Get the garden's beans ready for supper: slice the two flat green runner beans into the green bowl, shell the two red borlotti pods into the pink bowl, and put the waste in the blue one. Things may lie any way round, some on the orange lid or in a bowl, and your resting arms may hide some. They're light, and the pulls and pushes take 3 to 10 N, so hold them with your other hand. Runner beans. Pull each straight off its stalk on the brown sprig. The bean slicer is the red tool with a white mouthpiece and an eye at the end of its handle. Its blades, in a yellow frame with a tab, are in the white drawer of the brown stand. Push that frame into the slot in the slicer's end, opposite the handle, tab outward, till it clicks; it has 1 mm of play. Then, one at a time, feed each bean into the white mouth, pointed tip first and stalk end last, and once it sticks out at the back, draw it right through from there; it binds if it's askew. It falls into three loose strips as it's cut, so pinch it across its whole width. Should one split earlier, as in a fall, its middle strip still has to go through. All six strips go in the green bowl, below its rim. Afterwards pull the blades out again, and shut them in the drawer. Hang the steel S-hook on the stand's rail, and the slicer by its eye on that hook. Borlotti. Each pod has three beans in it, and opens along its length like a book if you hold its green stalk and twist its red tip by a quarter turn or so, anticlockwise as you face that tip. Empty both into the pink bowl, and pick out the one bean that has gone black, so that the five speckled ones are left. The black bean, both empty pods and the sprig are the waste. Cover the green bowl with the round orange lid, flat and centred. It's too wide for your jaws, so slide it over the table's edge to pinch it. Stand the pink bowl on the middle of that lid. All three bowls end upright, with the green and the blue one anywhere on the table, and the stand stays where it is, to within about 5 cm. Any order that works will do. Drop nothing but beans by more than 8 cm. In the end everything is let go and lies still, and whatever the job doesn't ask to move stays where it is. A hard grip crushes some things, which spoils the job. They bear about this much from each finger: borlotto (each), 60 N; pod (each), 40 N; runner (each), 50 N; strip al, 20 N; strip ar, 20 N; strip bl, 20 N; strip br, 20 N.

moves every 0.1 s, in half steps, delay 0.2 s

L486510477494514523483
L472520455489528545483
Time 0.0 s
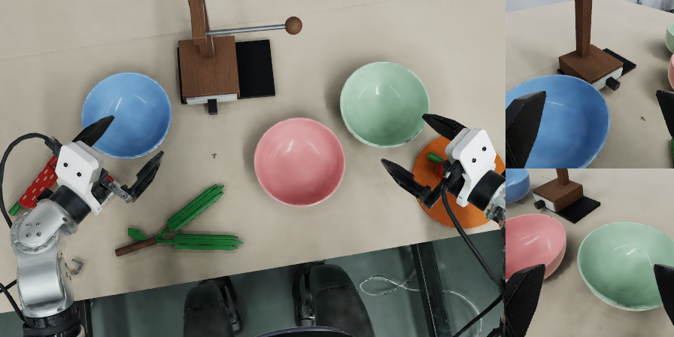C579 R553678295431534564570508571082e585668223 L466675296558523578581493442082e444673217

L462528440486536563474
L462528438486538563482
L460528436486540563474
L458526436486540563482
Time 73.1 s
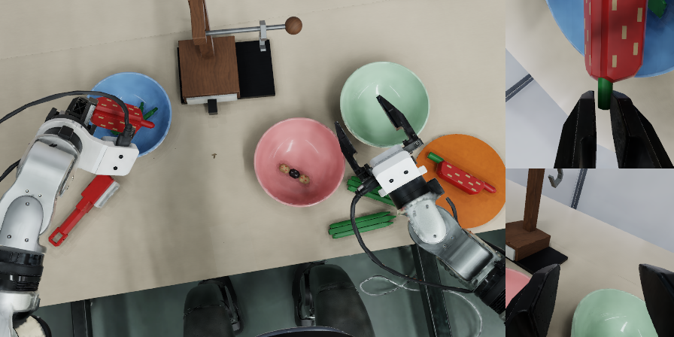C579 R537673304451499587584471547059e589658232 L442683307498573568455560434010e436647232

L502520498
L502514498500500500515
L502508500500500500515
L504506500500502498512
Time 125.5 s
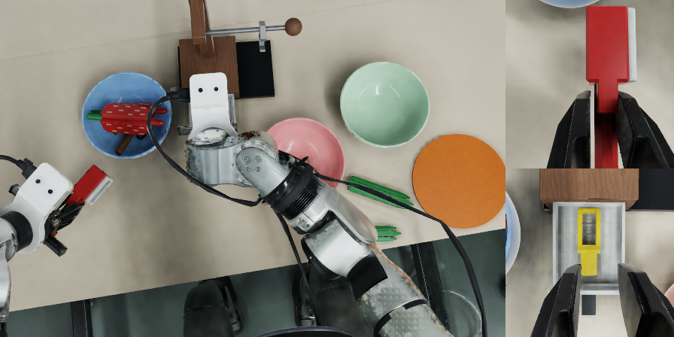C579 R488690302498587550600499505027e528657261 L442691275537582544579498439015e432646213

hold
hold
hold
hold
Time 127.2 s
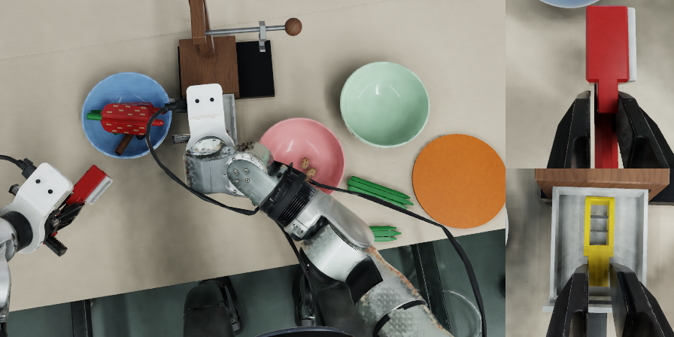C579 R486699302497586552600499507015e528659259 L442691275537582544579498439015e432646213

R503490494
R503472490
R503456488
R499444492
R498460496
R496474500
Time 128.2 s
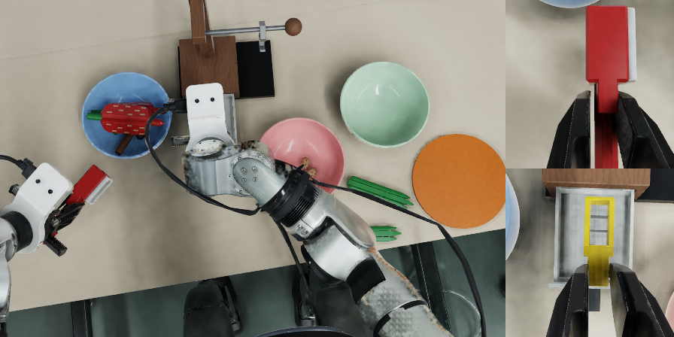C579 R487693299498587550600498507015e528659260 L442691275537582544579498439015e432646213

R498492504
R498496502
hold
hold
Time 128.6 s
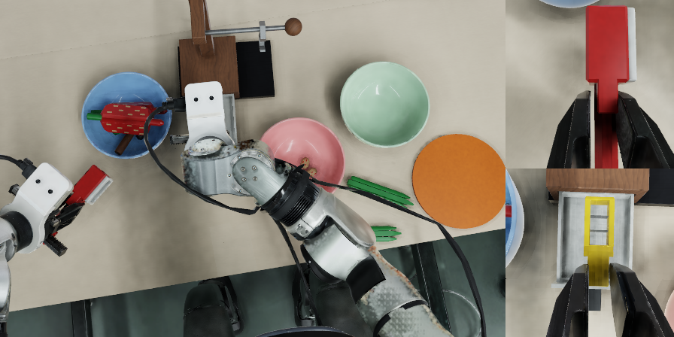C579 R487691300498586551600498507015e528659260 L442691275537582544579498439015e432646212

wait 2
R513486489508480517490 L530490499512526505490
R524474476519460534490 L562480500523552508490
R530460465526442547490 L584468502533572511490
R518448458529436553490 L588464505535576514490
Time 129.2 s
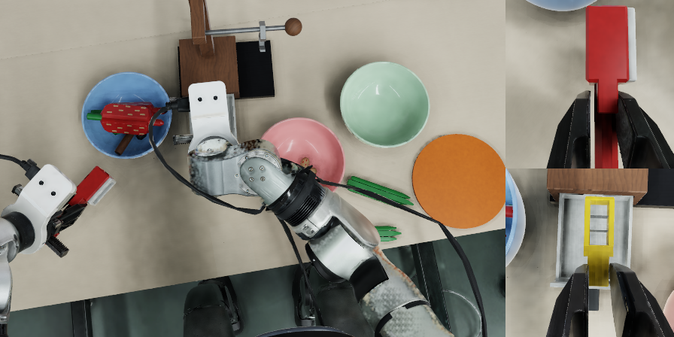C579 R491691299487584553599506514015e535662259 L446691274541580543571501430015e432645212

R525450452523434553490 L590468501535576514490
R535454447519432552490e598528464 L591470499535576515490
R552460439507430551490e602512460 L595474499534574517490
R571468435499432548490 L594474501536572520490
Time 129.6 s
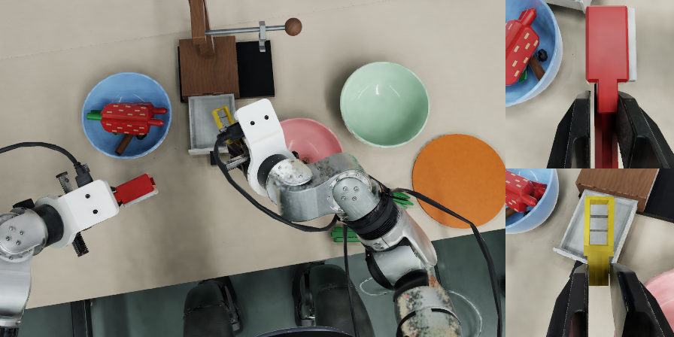C579 R496684292443566550580531551015e555670254 L461684275554575538533523408015e433646213

R595480433486434539490 L598476506538568522490
R602486426476434536490 L596478509540564524490
R612492427471434531490e607426458 L597476514544560526490
R610492426469434533490e582426464 L597476518545558529490
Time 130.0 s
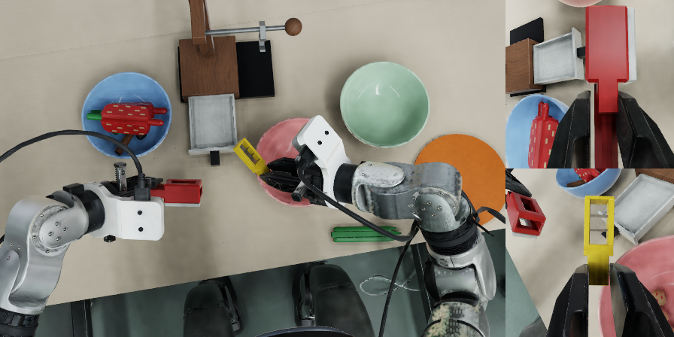C579 R511680280414549515542551575015e573667248 L477678277560573534491548413015e434649220

R554490459478454522490 L597476520547556529490
R503486492487476513490 L596478522549556531490
R483490506493494505490 L559492512532536521490
R497502506494502499490 L526504503513516511490
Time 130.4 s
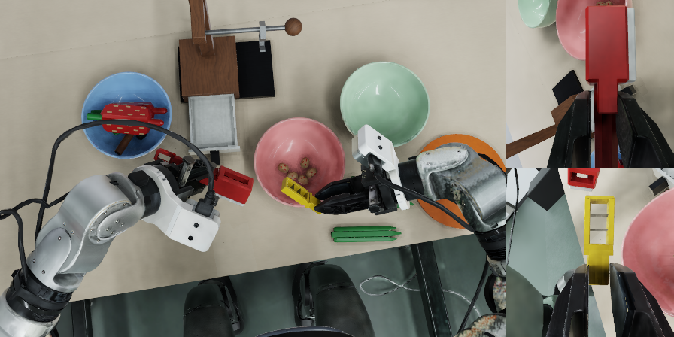C579 R522676272408535482510564576015e583658245 L493671282561571535455567441015e437652231

R506506503496504498490 L504508498
R506504503 L504502500
R506504503 L504502500
R506502505 L504502500
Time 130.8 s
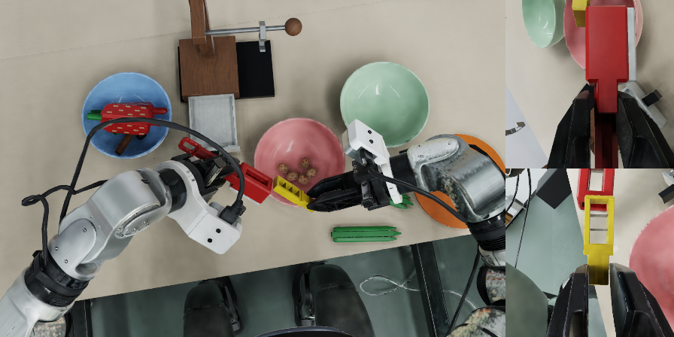C579 R521676272408535481509566575015e582658247 L496672282560572535449568447015e439652235

R504502504 L504500500
R504502502 L504498500
hold
hold
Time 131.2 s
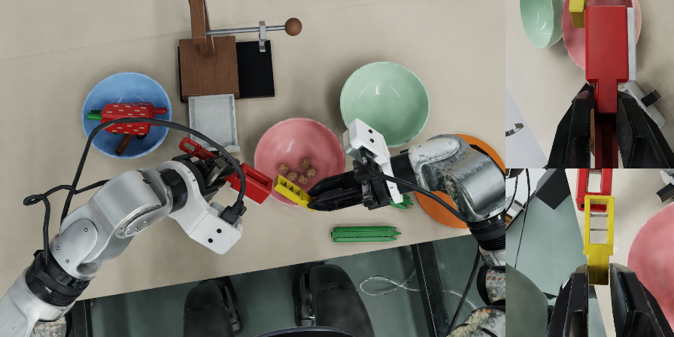C579 R521676272408535482510566574015e582658247 L496672282559573535448568448015e439652236

hold
hold
R497504494500500498490
R495508485501500494490
R490508477503500492490
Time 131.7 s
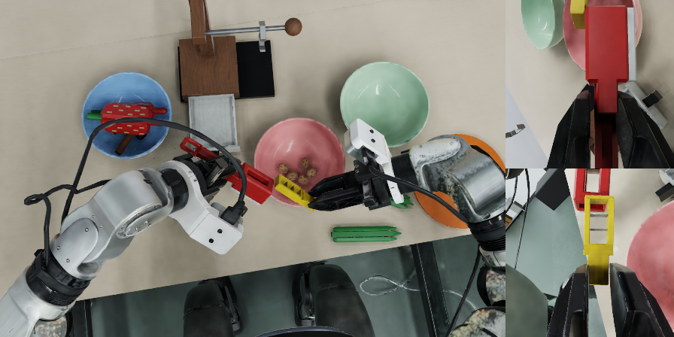C579 R521677273408535483511566574015e582658246 L496672282560572535448568448015e439652236

R488506477503498492490
R492504483
R493500489
R495498493
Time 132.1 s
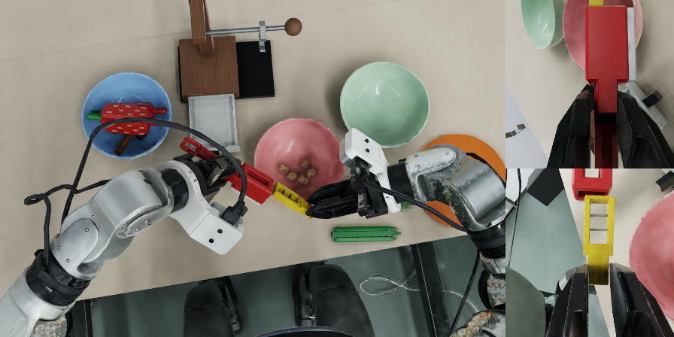C579 R520679270410541483515564575015e582659245 L496672282560572535448568448015e439652236

R492496497
R488496499
R486494501
R486494503
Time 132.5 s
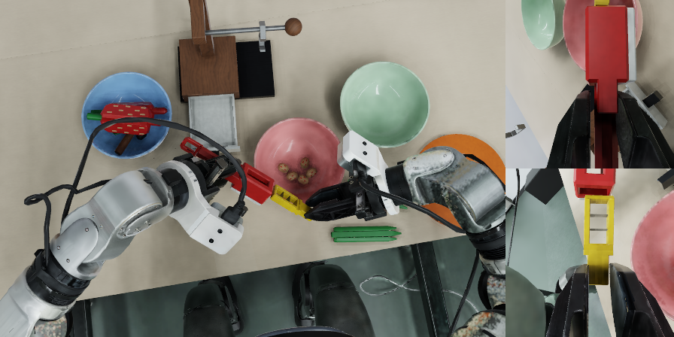C579 R520679269410541483515564575015e582659246 L496672282560572535448568448015e439652236

R486494503
R484494502
R486494501
R488494499
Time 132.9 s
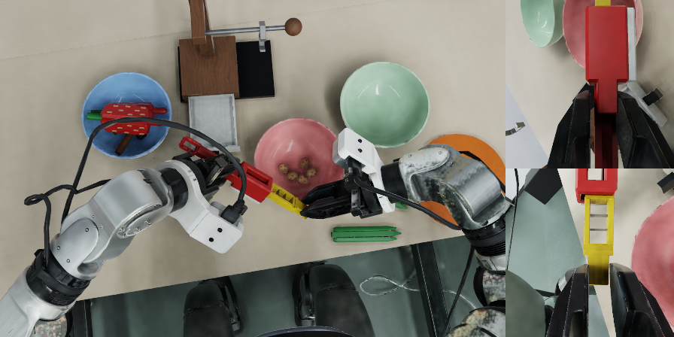C579 R519678270411542483516565575015e581659247 L496672283559573536448567447015e439652236

R490492499 L504500498
R490492497 L504500498
R490492499 L504500498
R490492499 L504500498
R492492499 L504500498
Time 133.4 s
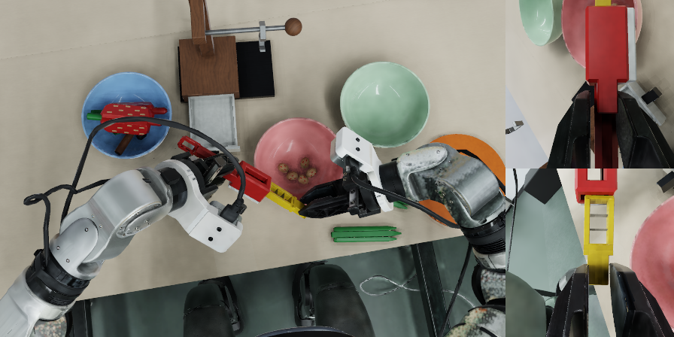C579 R518678270411542483517565574015e581660247 L495672283558573536448567447015e439652236

R492492497 L504500496
R492492499 L504500496
R494492499 L504498498
R494492499 L504500498
R494492499 L504500496
R494494499 L504500496
R494494499 L504500496
R494494499 L504500496
R494494499 L504500496
R500494498 L504500496
R504498496 L504500496
R504498496 L504500496
R509500495 L502502498
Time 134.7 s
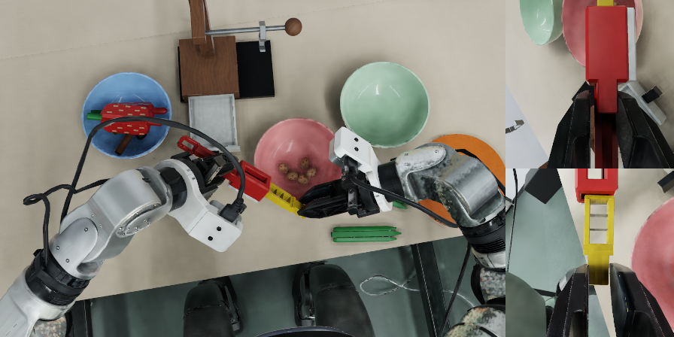C579 R518678270410541483516565574015e581660247 L496672283559573536448568448015e439652236

R513502493
R511502495
R506502499 L496502502
R506506501 L494502503
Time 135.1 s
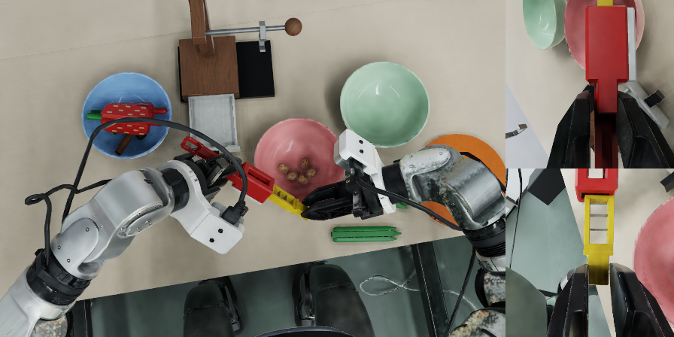C579 R519678269410539482513565575015e582659246 L497672282560572535448568449015e439652236

R508506501 L492502503
R508506501 L492502503
R508506501 L494502503
R506506501 L496502502
R504504500 L496500502
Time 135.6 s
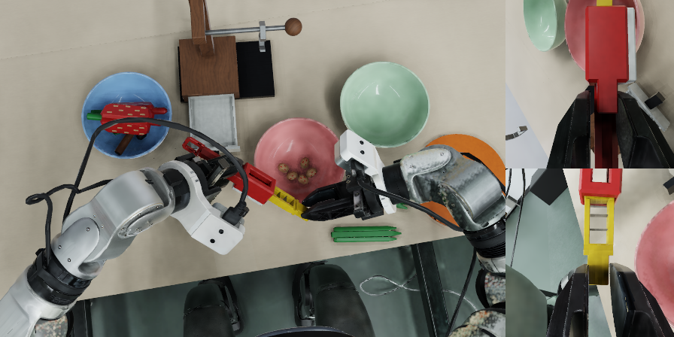C579 R519678269410539482513565575015e582659246 L497672282560572535448568449015e439652236

R504502498
R502502498
hold
hold
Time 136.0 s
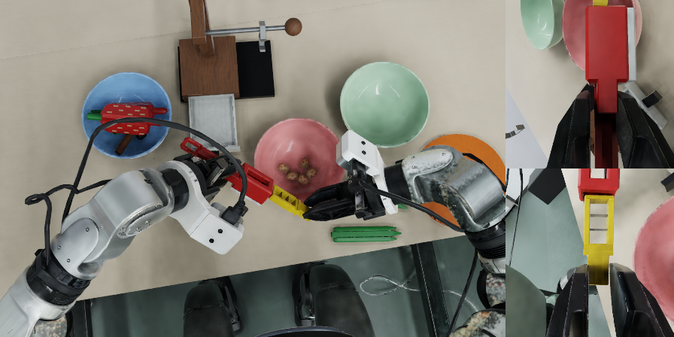C579 R520678269410540482514565575015e582659246 L496672282559573535448568448015e439652236

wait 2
R500500496498500504490
R499498492493502505490
R499498492493502505490
R496494496495502506490
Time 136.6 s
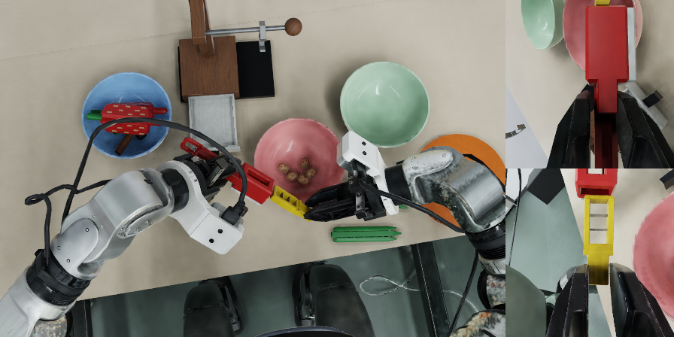C579 R520679269410539483515566574015e582659245 L496672282559572535448568448015e439652236

R494496499
R490494501
R488494503
R487492507
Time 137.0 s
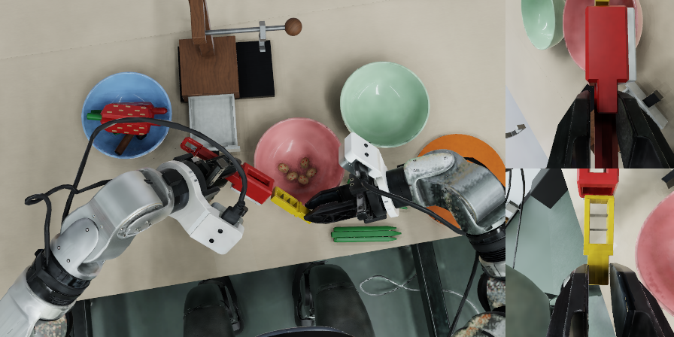C579 R520679269409538483514567573015e582660245 L496672282559572535448568448015e439652236

R487492507
R487494505
R490496503
R494496501
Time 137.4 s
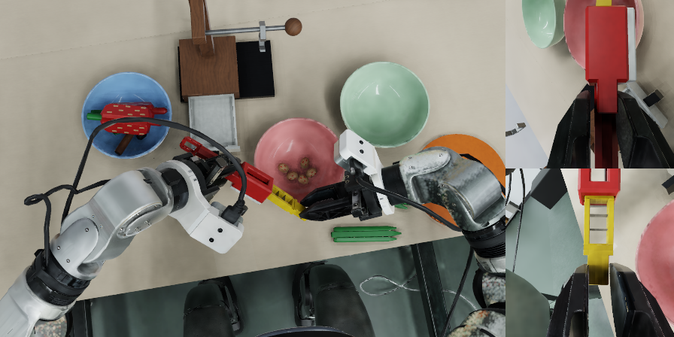C579 R518678270409538483514567573015e581660246 L496672282559572535449568448015e439652236

R496498502
R496496502
R496496502
R496496502
R498496502
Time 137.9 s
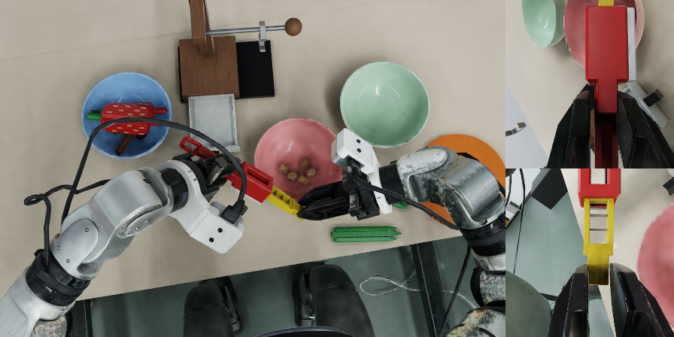C579 R518678270409538483514568572015e581661247 L496672282559572535448568448015e439652236

R498496500
hold
hold
hold
R489494505
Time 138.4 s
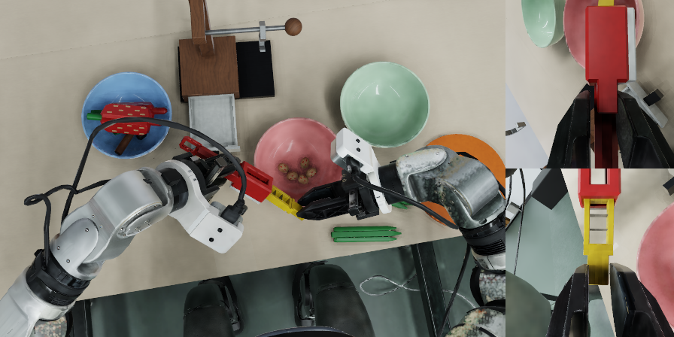C579 R517678270409538483514568572015e580661247 L496672283559572536448568448015e439652236

R481492510
R477490512
R477490512
R483492508
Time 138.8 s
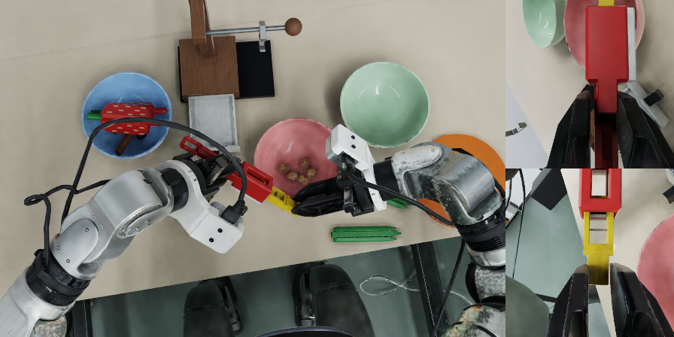C579 R515677271409538483514567573015e579661249 L496672283559573536448568448015e439652236

R485492507
R487496505
R485494507
R490496503
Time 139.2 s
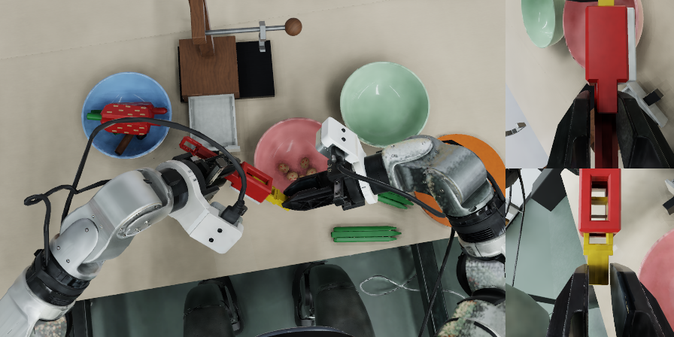C579 R512675273409537483514567573015e576661251 L496672282559572536448568448015e439652236

R490496503e499488508
R489496505e499486510
R487494505
R487496505
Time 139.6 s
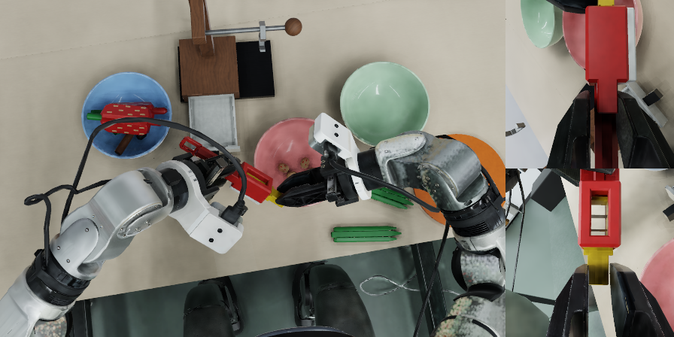C579 R510674274409538483514567573015e575660253 L496672282559572535448568448015e439652236

R492498503
R494496501
R496496502
R496496500
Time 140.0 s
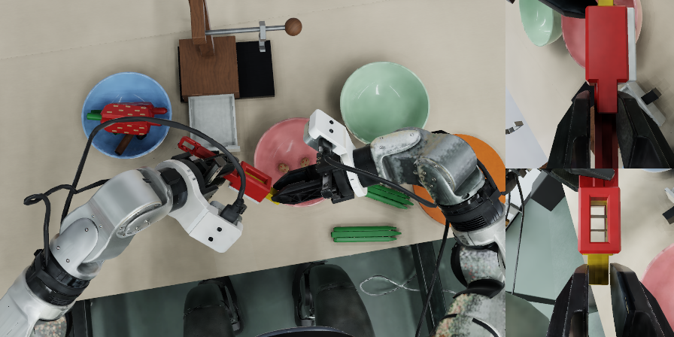C579 R509674274409538483515568572015e574659254 L496672283558573536448567447015e439652236

R496496500
R496496500
R496496500
R496496500
R496496500
R496496500
R496496500
R496496500
R496496500
R496496500502498500515
R496496500504498500515
R496498500502498500512
R502506500
R502506502
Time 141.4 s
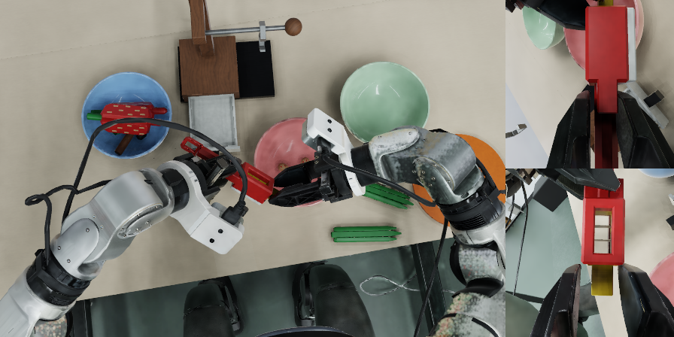C579 R508673274409537482513567573028e574659255 L496672282559572535448568448015e439652236

R502506502
R504506502
R504504502
hold
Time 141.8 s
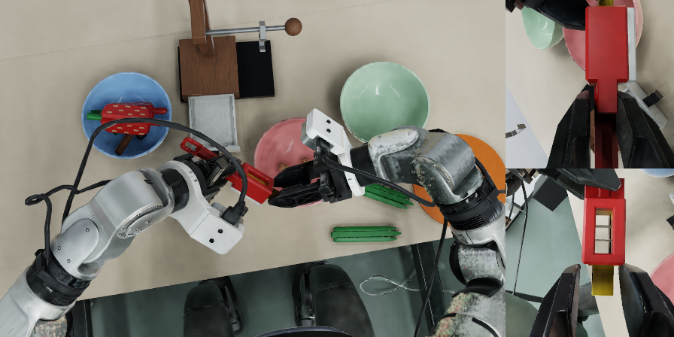C579 R508673275409537482513567573028e574659255 L496672282559572535448568448015e439652236

hold
hold
hold
hold
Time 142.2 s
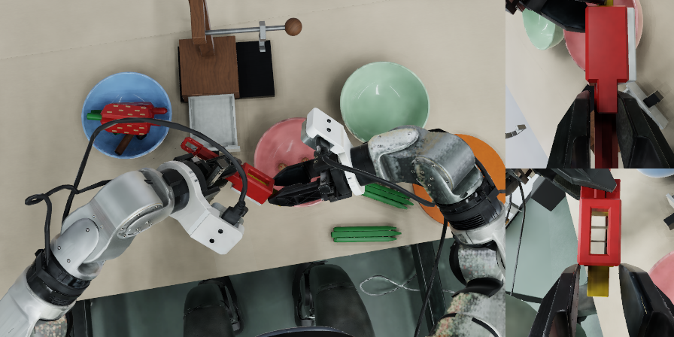C579 R508673275409538482514567573029e574659255 L496672282560572535448568448015e439652236

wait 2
R522492504
R543482510
R571494515510502479500
R581510514518504462500
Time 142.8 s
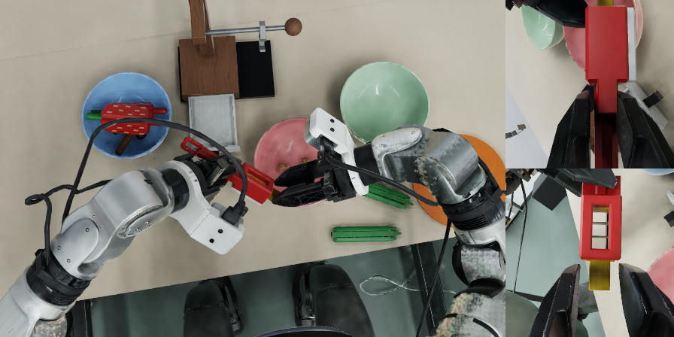C579 R512672275409538482514567573029e576656254 L496672282560572535448568448015e439652236

R587530511526502444509
R584540506526500438509
R577548510529496433507
R571552511527492430500
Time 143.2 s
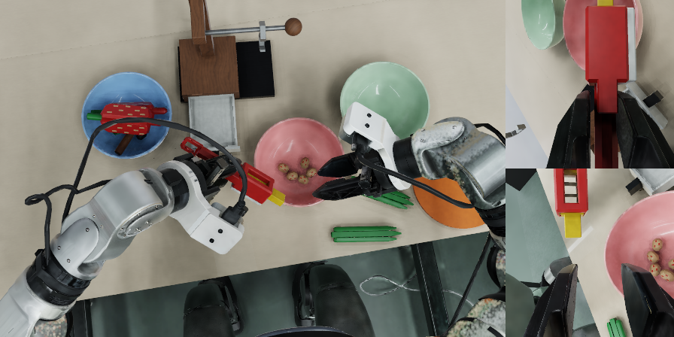C579 R527675278424564491533550580037e582647252 L496672282560572535448568448015e439652236

R561558516527488430500
R555564515525484430500
R549566517525480430500
R545566516523478430500e464488535
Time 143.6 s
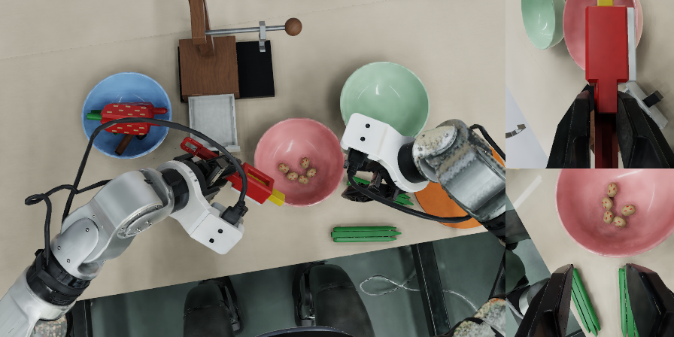C579 R537683280456590500541520589039e581641254 L496672282559572535448568448015e439652236

R531546511515486453500
R520526502504494476500
R508512499501500494500
R500504502
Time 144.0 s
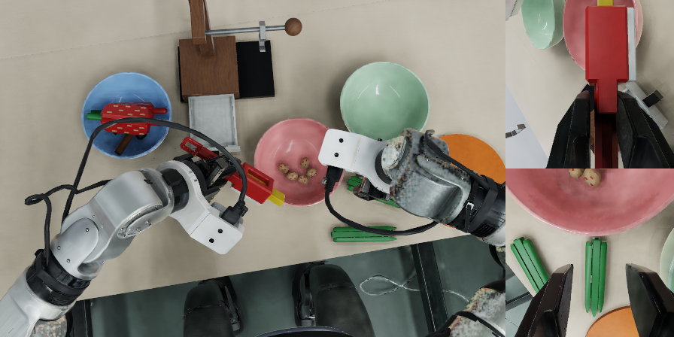C579 R543691282484598506535500594039e577640258 L496672282559572535448568448015e439652236

hold
hold
hold
hold
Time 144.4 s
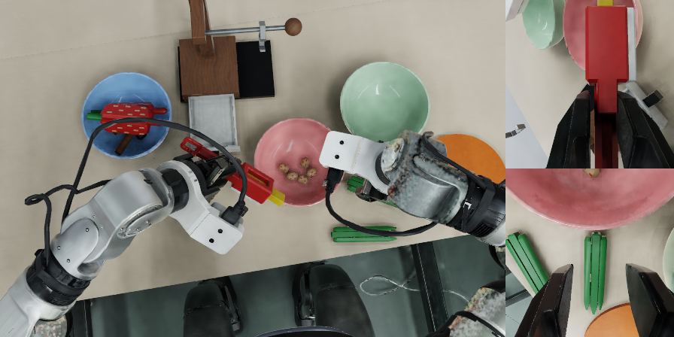C579 R543691282484599506535500594039e577640258 L496672282559572535448568448015e439652236

R500516500
R500530502
R500538504
R499536508
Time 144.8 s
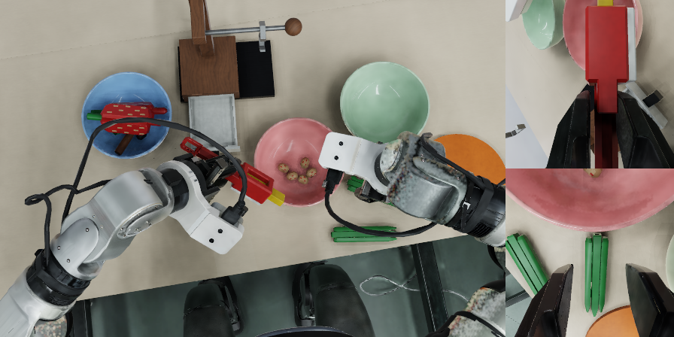C579 R543694282484599505534500594039e577641258 L496672282559572535448568448015e439652236

R501538506
R500540504
R502530504e498504502
R502520504e498496502
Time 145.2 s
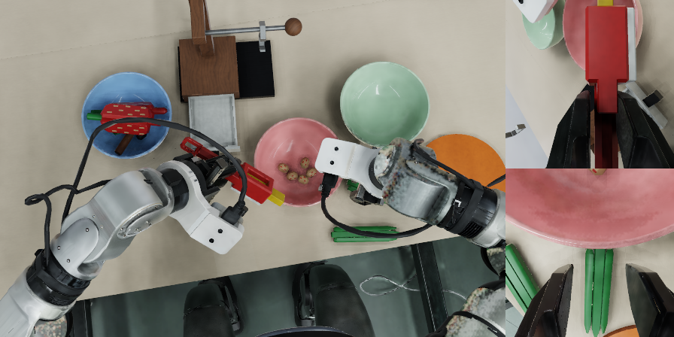C579 R542701282484598506534500594039e577645258 L496672282559572535448568448015e439652236

R502510498
R502506498
R502502500500500500495
R502500500500500500495
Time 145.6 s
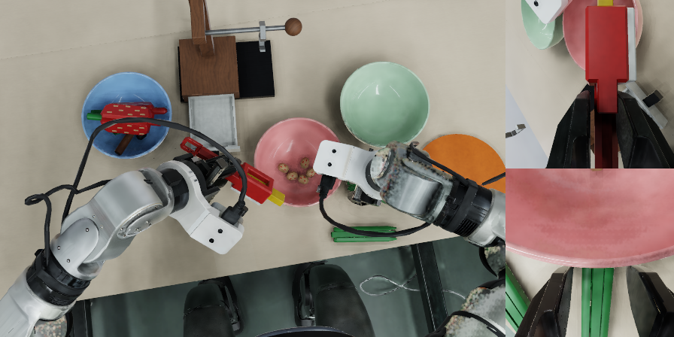C579 R542703282484598507534499594039e577646258 L496672282559572535448568448015e439652236

R502500500500500500490
R504500500500502498490
R504500500500502498490
R504500500500500498490
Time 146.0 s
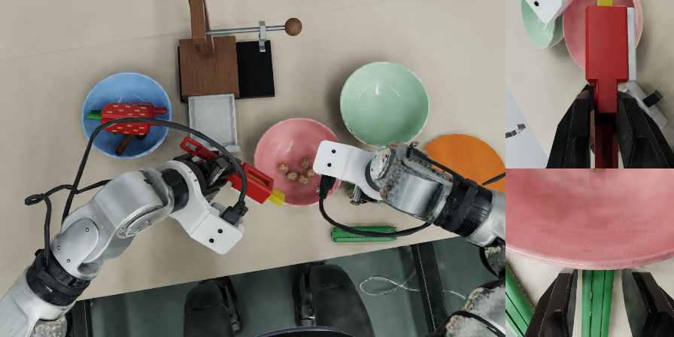C579 R542703282484598507534499594027e577646258 L496672282559572535448568448015e439652236

R502500500498500500490
R500500500498500500490
R500500500500500500495
R500500500500500500495
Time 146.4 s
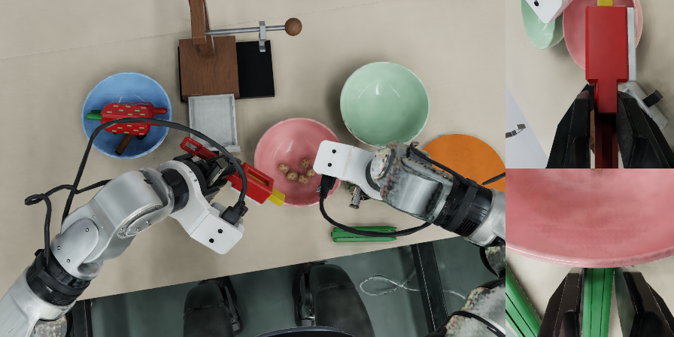C579 R542703282484599506534499594022e577645258 L496672282559572535448568448015e439652236

R500480500500500500495
R500460500500500500505
R498444500
R494442497
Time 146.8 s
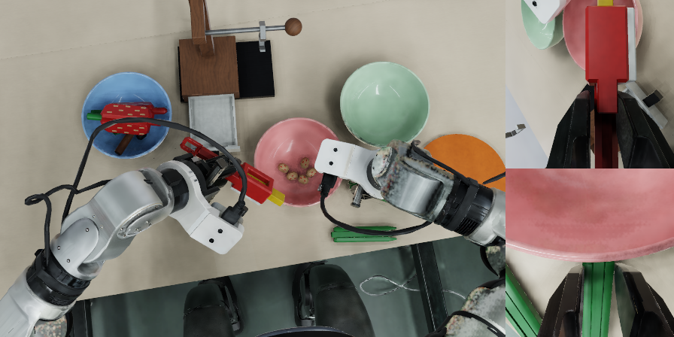C579 R544701283486599507535498594022e577644258 L496672282559572535448568448015e439652236

R496462498
R496482496
R494496497
R494496499
